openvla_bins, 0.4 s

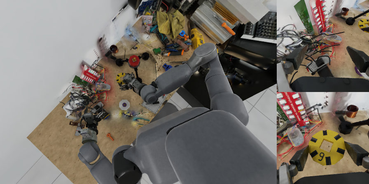R -114 -94 1003, -59 -35 73, 60 -79 10, 81. L -279 87 913, -12 -73 67, 99 -16 1, 88. Camera 1094, 0 -12 -99

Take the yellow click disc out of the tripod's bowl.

124 137 162 129 130 128 114 128 128 128 128 128 128 255
